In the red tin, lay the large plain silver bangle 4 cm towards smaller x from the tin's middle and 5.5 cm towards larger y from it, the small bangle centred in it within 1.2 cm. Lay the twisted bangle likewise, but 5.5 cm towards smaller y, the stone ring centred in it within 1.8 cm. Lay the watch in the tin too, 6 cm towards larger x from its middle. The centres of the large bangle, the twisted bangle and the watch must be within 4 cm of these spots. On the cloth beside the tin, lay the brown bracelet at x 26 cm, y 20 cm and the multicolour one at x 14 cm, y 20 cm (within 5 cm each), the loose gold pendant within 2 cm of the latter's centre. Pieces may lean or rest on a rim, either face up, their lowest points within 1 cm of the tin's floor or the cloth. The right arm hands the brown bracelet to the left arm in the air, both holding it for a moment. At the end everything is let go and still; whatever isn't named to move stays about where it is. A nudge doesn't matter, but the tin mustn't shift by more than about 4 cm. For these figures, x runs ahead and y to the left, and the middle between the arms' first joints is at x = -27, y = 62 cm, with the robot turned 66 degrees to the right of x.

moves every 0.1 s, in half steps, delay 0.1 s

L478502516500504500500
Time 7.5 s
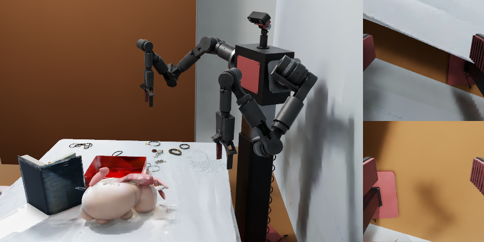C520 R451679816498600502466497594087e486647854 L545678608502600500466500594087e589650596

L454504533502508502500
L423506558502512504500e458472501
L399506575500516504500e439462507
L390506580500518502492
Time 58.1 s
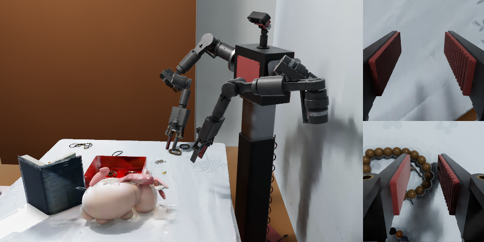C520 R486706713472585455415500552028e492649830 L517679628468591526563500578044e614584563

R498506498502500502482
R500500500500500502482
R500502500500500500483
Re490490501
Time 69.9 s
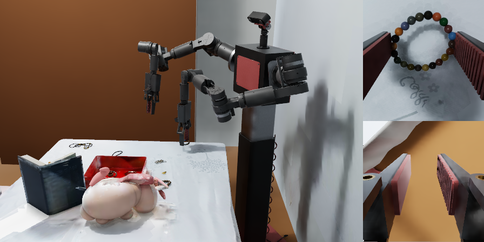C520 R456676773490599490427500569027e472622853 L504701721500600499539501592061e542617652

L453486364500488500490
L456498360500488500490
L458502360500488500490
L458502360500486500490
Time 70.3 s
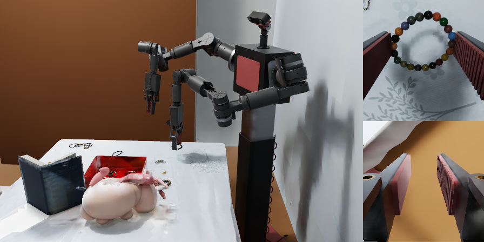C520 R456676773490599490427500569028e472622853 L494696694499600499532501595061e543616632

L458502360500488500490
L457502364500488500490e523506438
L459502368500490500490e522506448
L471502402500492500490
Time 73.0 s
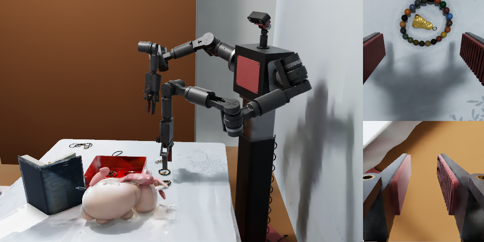C520 R456676773490599490427500569028e472622853 L486698651499600499521501598073e553618607

L598452417501490506500
L605460411499488506500
L607462412499488506500e607500408
L602466415500490504500e610496418
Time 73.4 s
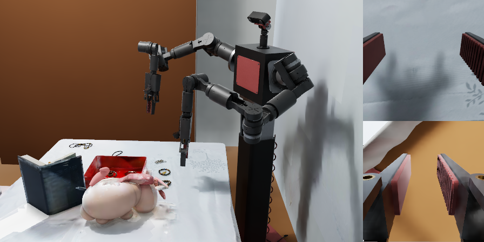C520 R456676773490599490427500569028e472622853 L507688635494600500513501599073e571616586

L598468419500492504500
L576476438500494504500
L554484454
L527492477
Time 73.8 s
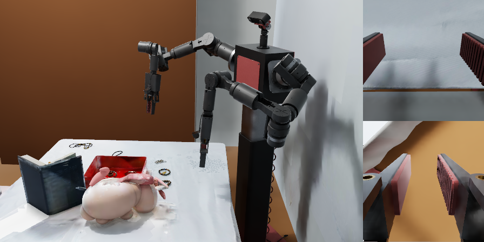C520 R456676773490599490427500569028e472622853 L524682620492600499508501600073e590613572

L507498493
L500500498
L500500500
hold
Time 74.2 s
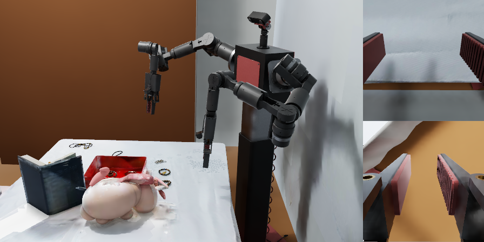C520 R456676773490599490427500569028e472622853 L526681618492600499507502600073e593612570

hold
hold
hold
hold
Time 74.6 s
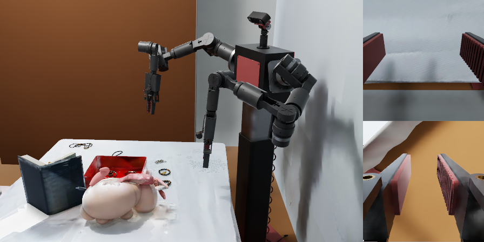C520 R456676773490599490427500569028e472622853 L526681618492600499507502600073e593612570

hold
hold
hold
hold
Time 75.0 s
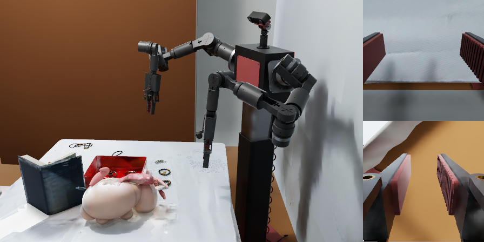C520 R456676773490599490427500569028e472622853 L526681618492600499507502600073e593612570

hold
hold
hold
hold
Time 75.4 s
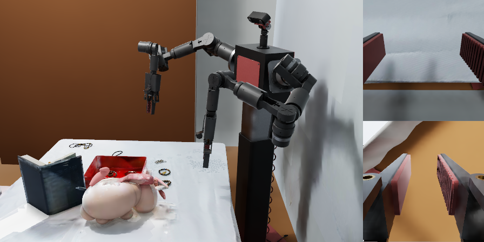C520 R456676773490599490427500569028e472622853 L526681618492600499507502600073e593612570

done
